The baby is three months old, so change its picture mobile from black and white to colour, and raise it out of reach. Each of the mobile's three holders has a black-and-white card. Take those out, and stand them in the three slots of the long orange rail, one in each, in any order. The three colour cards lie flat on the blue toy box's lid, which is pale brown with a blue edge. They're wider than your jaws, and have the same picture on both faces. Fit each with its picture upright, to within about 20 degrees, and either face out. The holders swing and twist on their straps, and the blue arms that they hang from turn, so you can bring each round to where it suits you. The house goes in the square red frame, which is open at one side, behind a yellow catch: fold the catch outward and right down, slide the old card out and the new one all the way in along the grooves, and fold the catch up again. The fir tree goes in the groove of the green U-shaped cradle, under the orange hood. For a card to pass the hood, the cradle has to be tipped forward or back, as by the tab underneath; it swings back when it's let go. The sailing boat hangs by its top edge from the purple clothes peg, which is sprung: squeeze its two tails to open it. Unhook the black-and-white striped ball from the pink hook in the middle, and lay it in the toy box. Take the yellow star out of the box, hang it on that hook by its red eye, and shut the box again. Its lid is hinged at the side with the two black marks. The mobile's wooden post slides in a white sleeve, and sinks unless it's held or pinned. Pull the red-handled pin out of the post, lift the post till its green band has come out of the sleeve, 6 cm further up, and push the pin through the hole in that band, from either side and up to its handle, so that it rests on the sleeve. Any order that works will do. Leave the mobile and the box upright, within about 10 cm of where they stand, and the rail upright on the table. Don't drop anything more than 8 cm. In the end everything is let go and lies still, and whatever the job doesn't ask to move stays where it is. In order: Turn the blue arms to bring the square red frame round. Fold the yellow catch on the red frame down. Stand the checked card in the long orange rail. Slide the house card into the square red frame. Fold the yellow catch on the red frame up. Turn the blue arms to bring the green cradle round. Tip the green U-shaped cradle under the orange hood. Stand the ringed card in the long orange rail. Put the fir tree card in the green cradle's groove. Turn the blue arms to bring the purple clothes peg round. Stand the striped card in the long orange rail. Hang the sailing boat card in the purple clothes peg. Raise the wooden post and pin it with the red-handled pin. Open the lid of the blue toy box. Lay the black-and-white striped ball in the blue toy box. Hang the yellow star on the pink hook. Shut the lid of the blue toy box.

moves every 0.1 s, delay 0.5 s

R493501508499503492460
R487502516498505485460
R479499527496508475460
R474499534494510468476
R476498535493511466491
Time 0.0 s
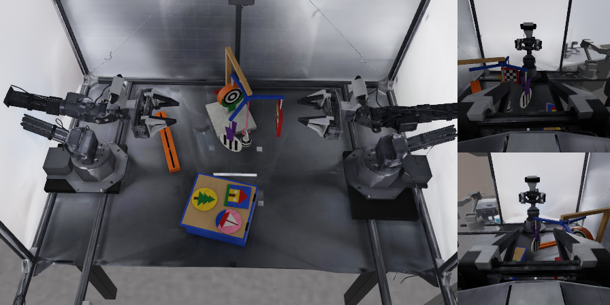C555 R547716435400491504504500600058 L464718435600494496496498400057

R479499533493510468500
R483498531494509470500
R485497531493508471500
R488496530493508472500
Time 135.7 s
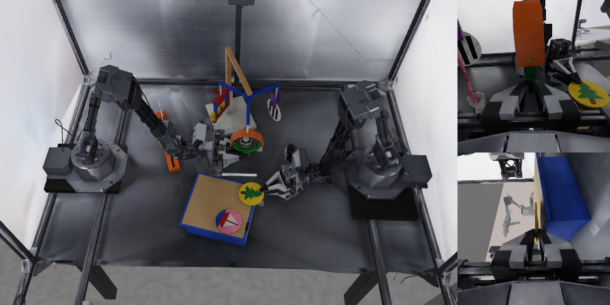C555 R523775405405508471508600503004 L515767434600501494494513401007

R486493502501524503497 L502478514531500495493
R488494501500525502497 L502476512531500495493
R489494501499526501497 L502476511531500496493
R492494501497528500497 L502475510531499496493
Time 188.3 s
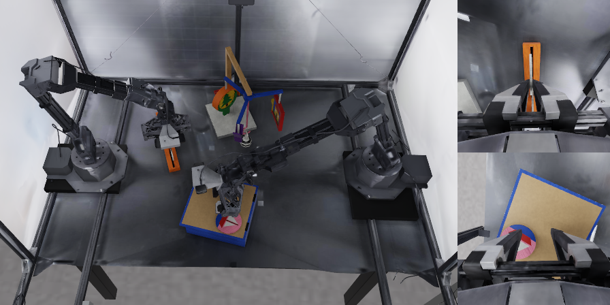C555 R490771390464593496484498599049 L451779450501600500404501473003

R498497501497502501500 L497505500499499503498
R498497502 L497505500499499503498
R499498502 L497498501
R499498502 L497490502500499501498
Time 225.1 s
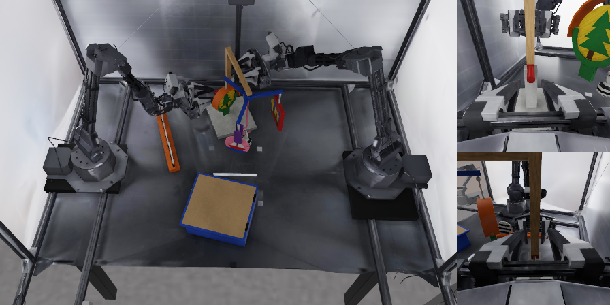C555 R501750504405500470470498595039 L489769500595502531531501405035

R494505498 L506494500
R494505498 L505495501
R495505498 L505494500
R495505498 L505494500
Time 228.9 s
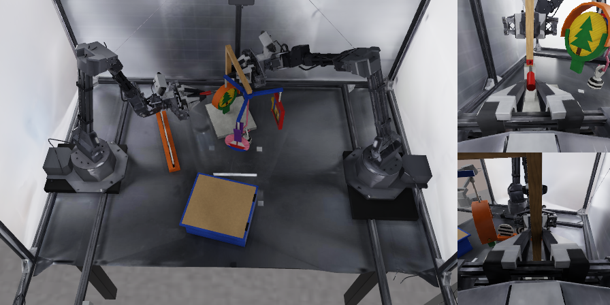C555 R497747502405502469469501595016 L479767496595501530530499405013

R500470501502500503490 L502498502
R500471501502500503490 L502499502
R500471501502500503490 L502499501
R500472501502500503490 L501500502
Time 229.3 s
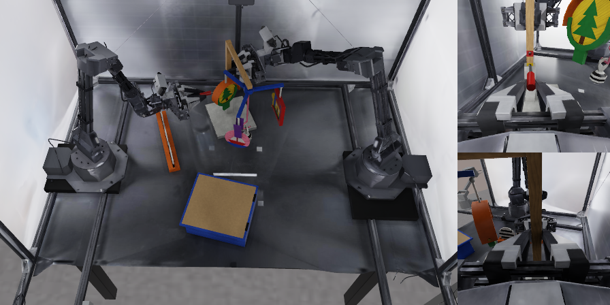C555 R497743502405502469469501595016 L480767496595501531531499405013

R500476501502500503490 L501499502
R500479500501501503490
R500480501502501503490
R500481501501501503490
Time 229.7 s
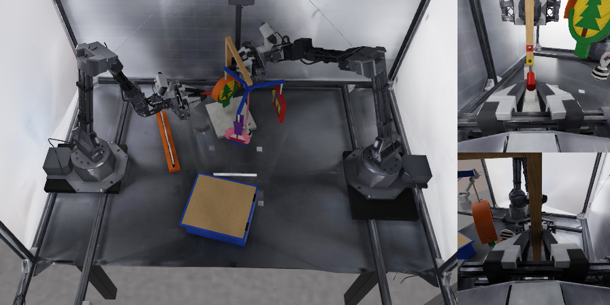C555 R497740502405502469469501595016 L480767497595501531531499405013

R500482501501500503490
R500482501501500503490
R500482501501501503490
R500483501501501503490
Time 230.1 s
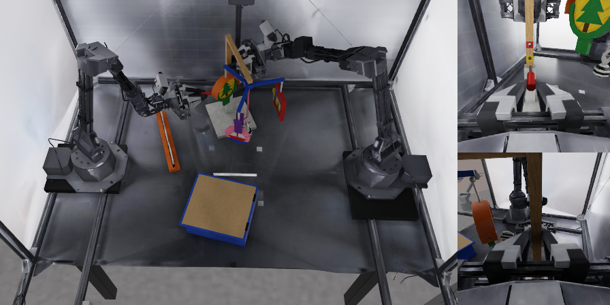C555 R497738502405502469469501595016 L480766497595501531531499405013

R500482500501500503490
R500482500
R500482501501501503490
R500483501501501503490
R500483500501501503490
R500482501
R500479501503501504490 L502501501
R501476499504500505490 L504500502
R501475499504500505490 L503501502
R500474499504501505490 L504501501
R500472499504500504490 L504501501
R501471500503500504490 L505502501
R501473500503500504490 L503501501
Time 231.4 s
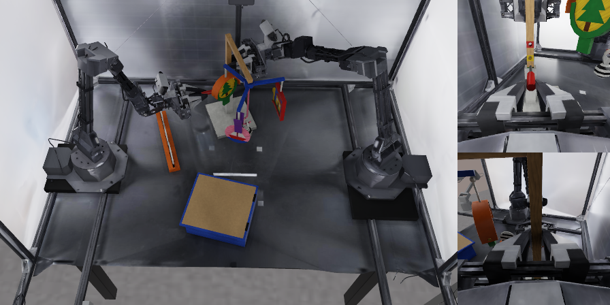C555 R497737502405502469469501595016 L481766498595500531531500405013

R501476500504501504490
R500478499504500504490
R501479500503500504490
R501480500503500504490
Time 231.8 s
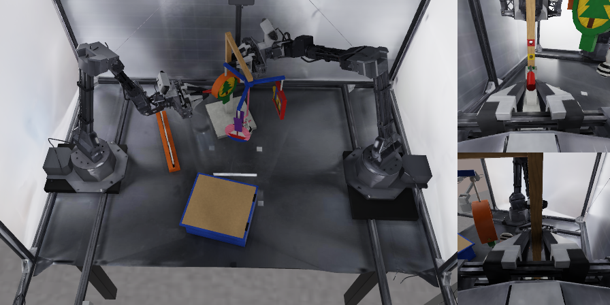C555 R497735502405501469469500595016 L482766498595500531531500405013

R501479500503500504490
R501480500503500503490
R501479500504500504490
R501480500504501504490
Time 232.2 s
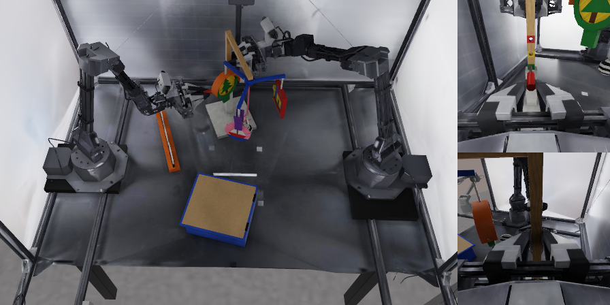C555 R497734502405501469469500595016 L483766498595501531531500405013

R501480500503500503490
R501480500503500504490
R501480500504500504490
R501480500503500503490
R501480500503500503490
R501480500504500504490 L501501500
R501481500504501504490 L502504500
R501481500503500503490 L502503499
R501481500503500503490 L502502499
R501480500504500503490
R501481500504500504490
R501481500503500503490
R501480500503501504490
R501481500503501503490
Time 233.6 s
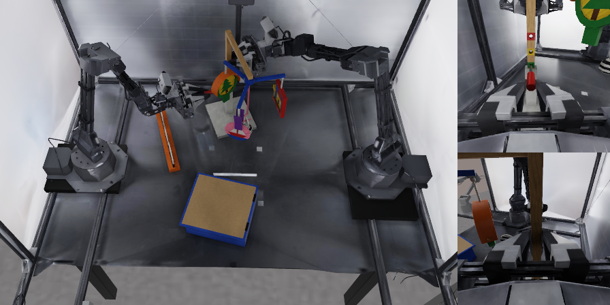C555 R497734502405501469469500595016 L483767498595501531531499405013

R501481500503500503490
R501481499504500504490
R501481499504500504490
R501482500503500503490
R501481500503500503490
R501481500503500503490
R501482499504500503490 L502499501
R501481500504500504490 L505498502
R501481500503500503490 L508499502
R501482499503500503490 L508499503
R501482499503500503490 L506501502
R501481500504500504490 L507501502
R501481500503500504490 L507500503
R501481500504500503490 L506500502
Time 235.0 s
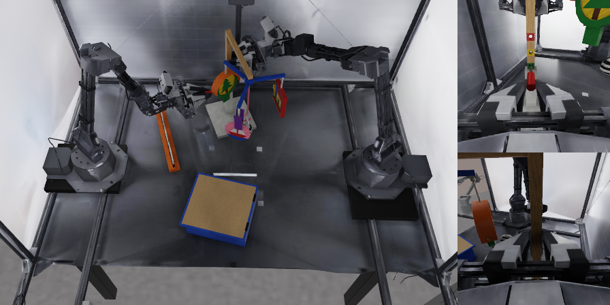C555 R497734502405501469469500595016 L485767499595500531531500405013

R501482500503500503490 L504500501
R501481500503500503490 L502500500
R501481500503500503490
R501481500504500504490
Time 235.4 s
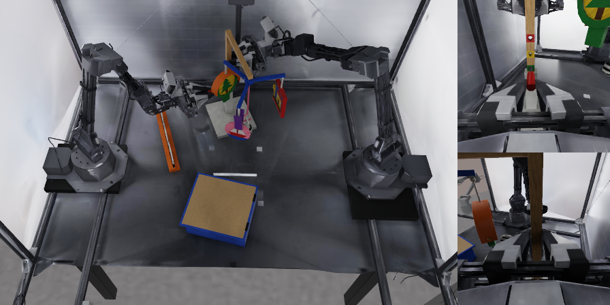C555 R497734502405501469469500595016 L487767499595500531531501405013

R501481500504500504490
R501482499503500503490
R501482500503500503490
R501482499503500503490
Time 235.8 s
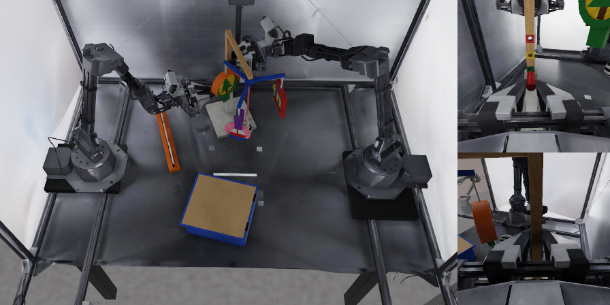C555 R497734502405501469469500595016 L488767500595500531531501405013

R501482499503500503490
R501482500503500503490
R501482500503500503490
R501482499504500503490
R501482499504500503490
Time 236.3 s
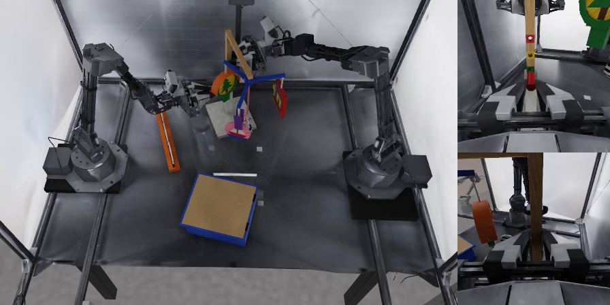C555 R497734502405501469469500595016 L488767500595501531531500405013

R501482500503500503490
R501481500503500503490
R501482500503500503490
R501481500504500504490
R501482499504500503490
R501482500503500503490 L502500501500500500505
R501482499503500503490 L504500502
R501482500503500503490 L507500503
R501482500503500503490 L509500503
R501481500503500503490 L509499504
R501482500503500503490 L509500503
R501481500503500504490 L507500503
R501481500504500504490 L507500503
R501482499503500503490 L507500503
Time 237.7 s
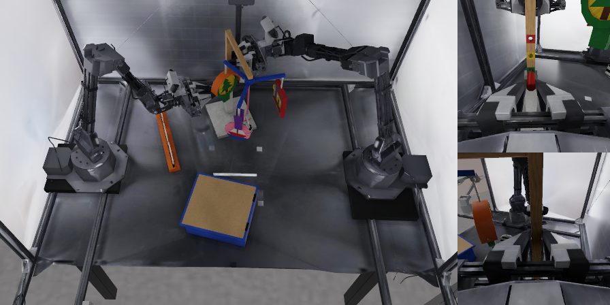C555 R497734502405501469469500595016 L490767500595501531531500405013

R501482499503500503490 L506500503
R501481500503500504490 L505500502
R501482500503500503490 L505499502
R500481499503500504490 L504499501
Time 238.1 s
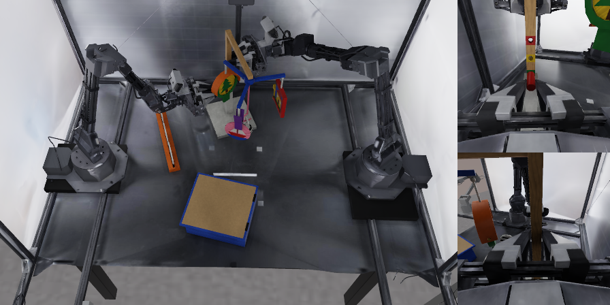C555 R497734502405501469469500595016 L492767501595500531531500405013

R500481498503500504490 L504499501
R500481498503500504490 L504499501
R500482498503500504490 L503499502
R500480498504500504490 L504499501
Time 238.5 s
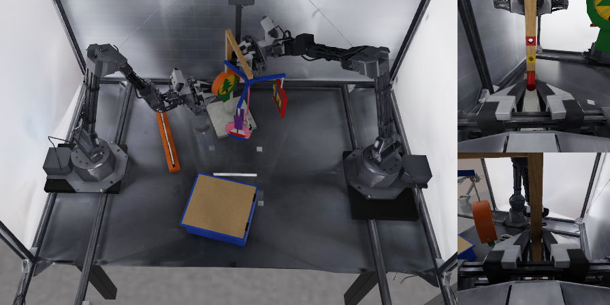C555 R497734503405501469469500595016 L493767502595501531531500405013

R500480498504500504490 L504499501
R500481499503500504490 L504499501
R500482498503500504490 L504499501
R500481498503500504490 L503499502
R500480498504500504490 L504499501
R500480498504500504490 L504499501
R500481499503500504490 L504499501
R500481499503500504490 L504499501
R500480498504500504490 L504499501
R500485498503500503490 L503501501
R499489497503500503490 L502502500
R499497498502500502490 L501503500
R499504499501500502490 L500503500
R498507500 L500503500
R498511500 L500502500
R499514499501500500535 L500502500501500501527
R499518499501500499535 L500502500501500501527
R499514499500499499527 L500501500501500501517
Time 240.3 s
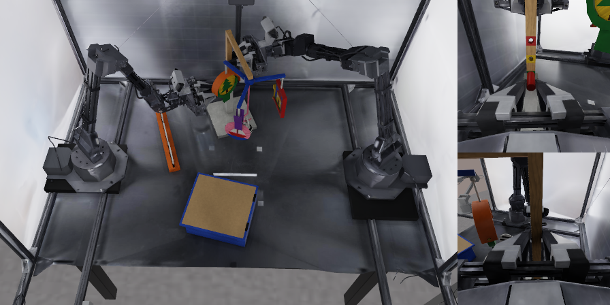C555 R497734503405501469469500595016 L493767502595500531531499405013

R500507498500499499508
R500503498
R501502498
R512497501501499500500 L490499497
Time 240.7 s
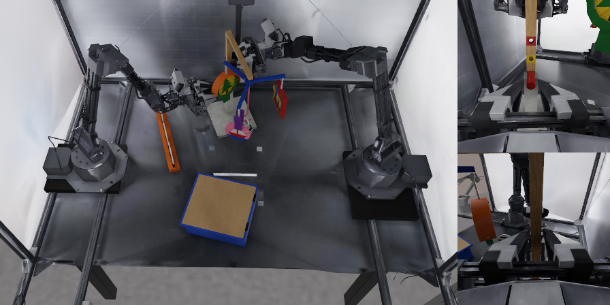C555 R497737503405499470470498595042 L493768502595500531531499405037

R522493503502499501500 L482499494
R527489505503500501500 L478498494
R523487507503501502500 L482494497
R520491506 L484493497
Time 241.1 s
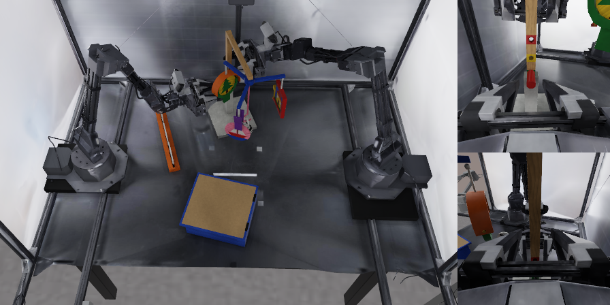C555 R497739503405500470470499595050 L493768502595501531531499405039

R518495504 L484493497
R517495503 L485494498
R516495504 L487495498
R514495504 L488495498
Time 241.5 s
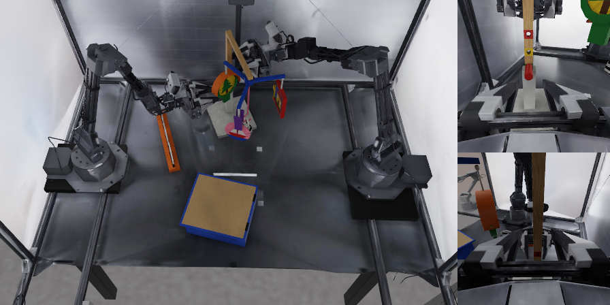C555 R503737504405499470470498595050 L488769500595502530530499405039

R513496503 L488495498
R513496502 L489495499
R513496503 L489495499
R511496503 L491495499
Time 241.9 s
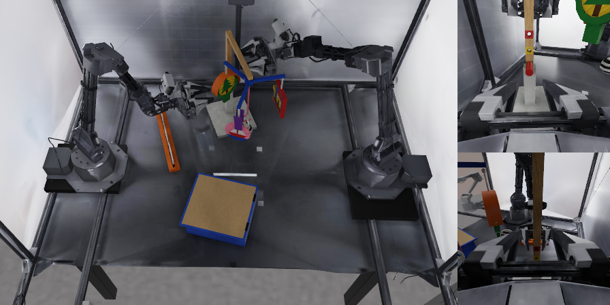C555 R507737505405498469469498595050 L484769498595502530530499405039

R508496501 L493495500
R506496500 L495496500
R505497499 L496497500
R505496500 L497497500
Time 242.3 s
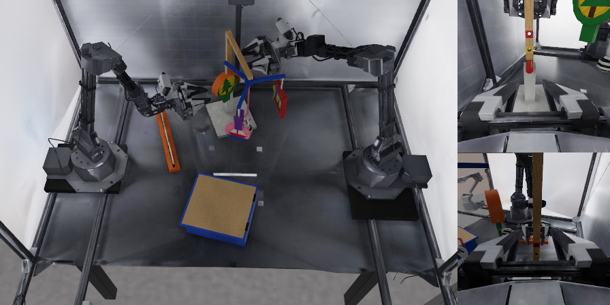C555 R510737506405498469469498595050 L482768498595502530530499405039

R505496500 L497497500
R505496500 L497497500
R505496500 L497497500
R505495500 L496497500
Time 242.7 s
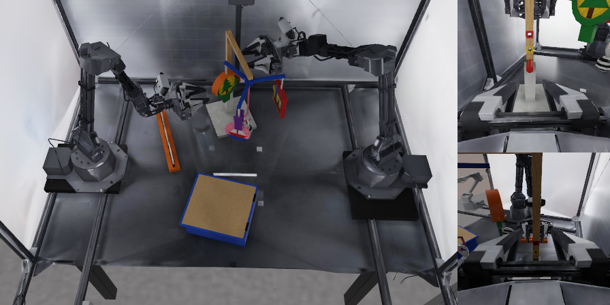C555 R511737507405498469469497595050 L481768497595501530530500405039

R503497500 L497497500
R502498501 L497497500
L497496500
L497497500
L497497500
L497496500
L497497500
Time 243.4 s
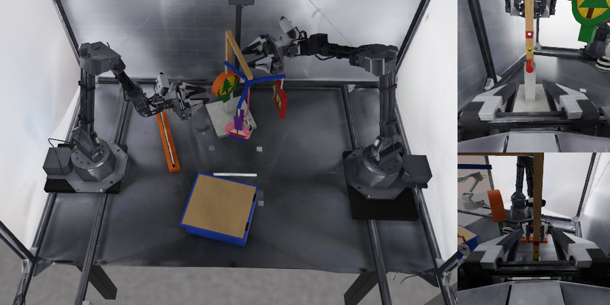C555 R512736507405499469469496595050 L481768497595501530530500405039

L497497500
L497497500
L497497500
L504495476506503503507
L512495452512507506507
L520496433515511506500
L521498428515512506500
L516497431516511504500
L513497431517512503500
L505495432521512502500
L498494432523512502500
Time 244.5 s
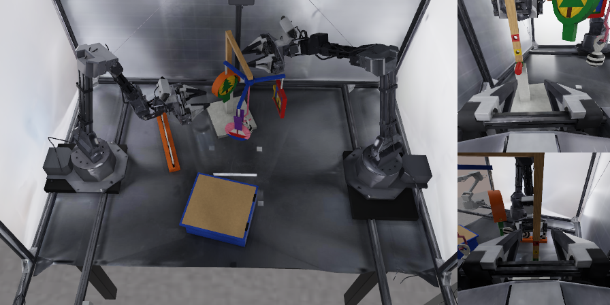C555 R512736507405499469469496595050 L484767485597503524524514404045

L488496433527512503500
L481497434530513503500
L473502442533513504500
L469506448534513505500
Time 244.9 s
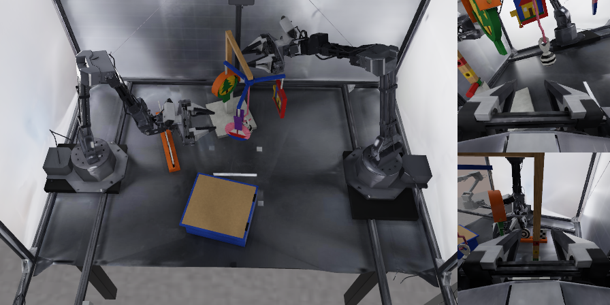C555 R512736507405499469469496595050 L489765460599503510508538408045

L467512456533514506500
L467516460533515506500
L470523464533516507500
L472527464532517508500
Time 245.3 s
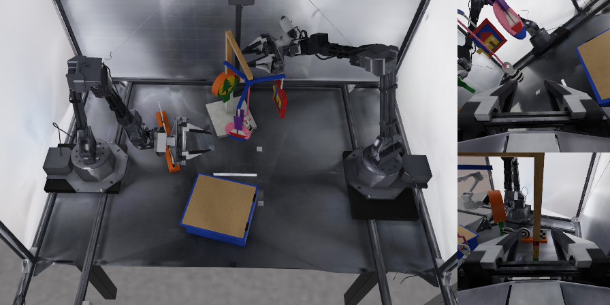C555 R512736507405499469469496595050 L484763437600504495493571430045

L477533463531519509500
L480537461530521511500
L487527476518513509500
L494515489507506505500
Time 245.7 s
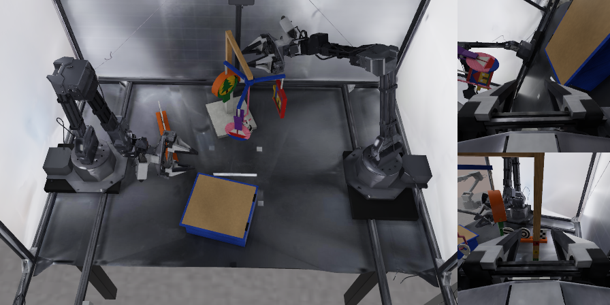C555 R512736507405499469469496595050 L473767422597514481481594470046

L500507498
L501505499
L501505500
L501504500
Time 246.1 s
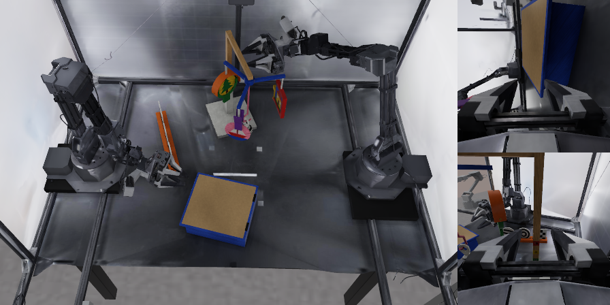C555 R512736507405499469469496595050 L465777410589532468470595511046

L501505500
L501504500
L501504500
L501505500
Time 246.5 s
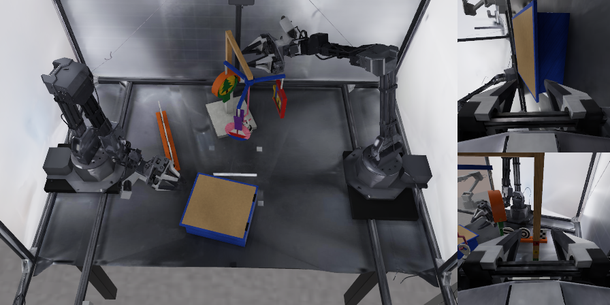C555 R512736507405499469469496595050 L465777409589532468470595512046

L501504500
L501505500
L501504500
L511506497500499503500
L520508494500499504500
L523510493500499503500
L520511493
L512509495
L506506497
L503496497500501502500
L504488497500501503500
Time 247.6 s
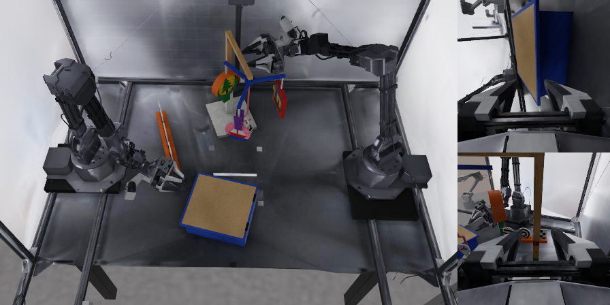C555 R512736507405499469469496595050 L470778408589534468469594512046

L506480497500500504500
L508476497500499504500
L512470496500499505500
L515466495501499506500
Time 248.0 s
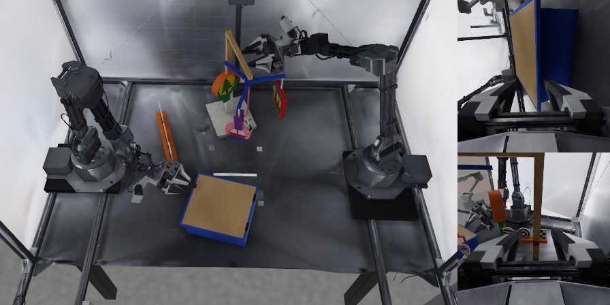C555 R512736507405499469469496595050 L473780407588535469467594513046

L521459493501499508500
L525456492501499509500
L532453490502499510500
L537453489502498511500
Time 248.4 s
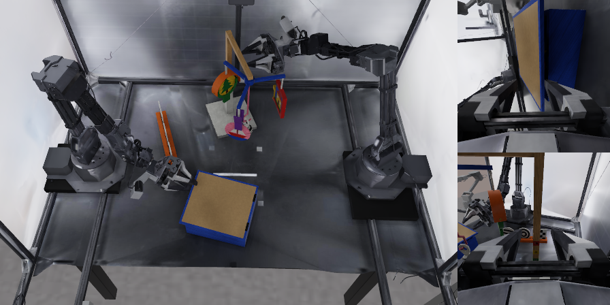C555 R512736507405499469469496595050 L474772407586540469463591515046

L542457488502498511500
L546462487502498511500
L548470485502499511500
L550474485503499511500
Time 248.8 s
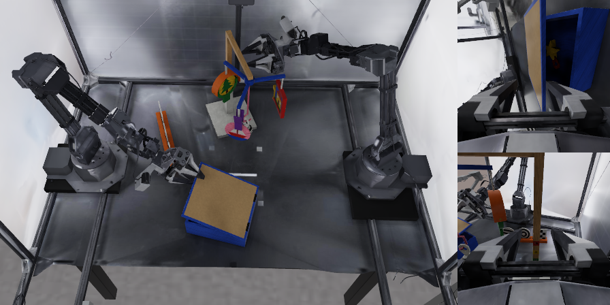C555 R512736507405499469469496595050 L481759405581551472453586519046

L551480486503498510500
L551484486503498510500
L550490487502498509500
L548494487502498509500
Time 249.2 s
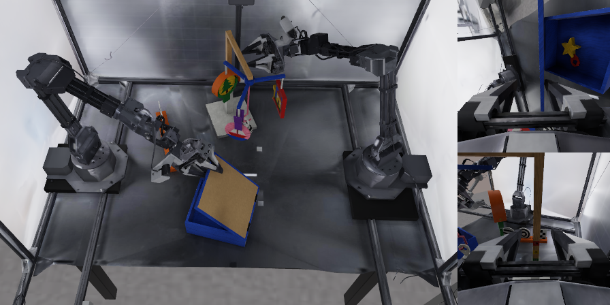C555 R512736507405499469469496595050 L495746401574563476441578522046

L544498489501498508500
L540499491501498508500
L535501492500499507500
L532501494500499506500
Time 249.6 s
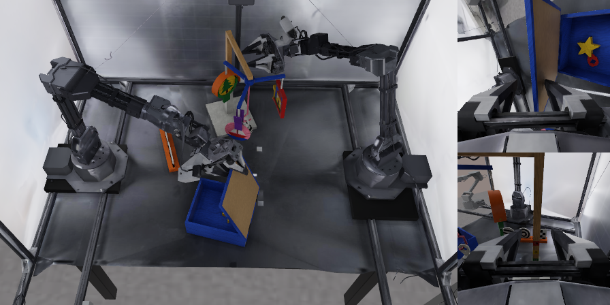C555 R512736507405499469469496595050 L512741396565573480432568525046

L521499497499499503500
L511497498
L506476500496499489500
L505459499494499479500
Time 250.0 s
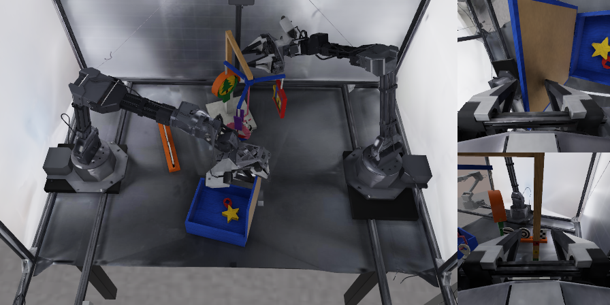C555 R512736507405499469469496595050 L525743392557580482424560526046

L499446501492499474500
L493439502490499473500
L471457509492498481500
L451473514494498490500
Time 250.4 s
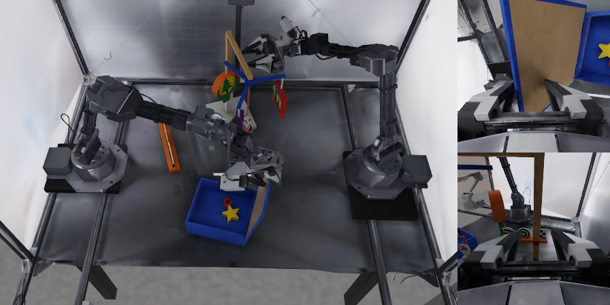C555 R512736507405499469469496595050 L530745391556581482423559526046

L448496518489493496508
L455511519482489498508
L465527518474483499505
L472537520469479500500
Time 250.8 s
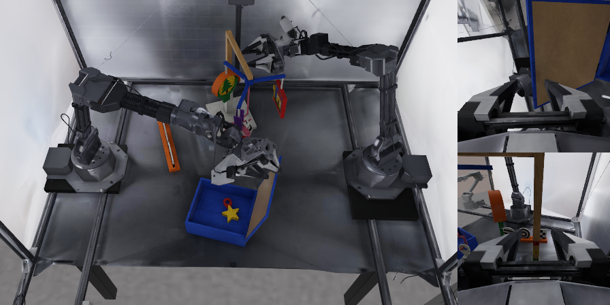C555 R512736507405499469469496595050 L528731393576561477442579520046

L474545525462474501500
L474550529457471502500
L479540529463474501500
L486529525472479500500
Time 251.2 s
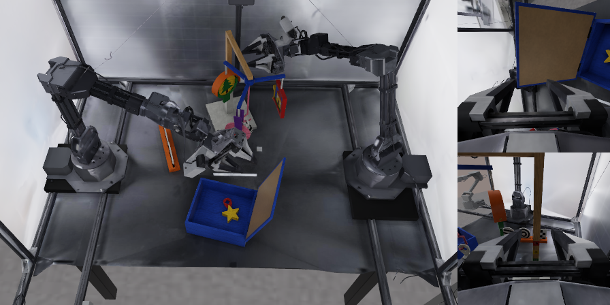C555 R512736507405499469469496595050 L511735399580555476443582499053

L488525529473478499500
L488528536470475498500
L491530546469472496500
L492529551471471494500
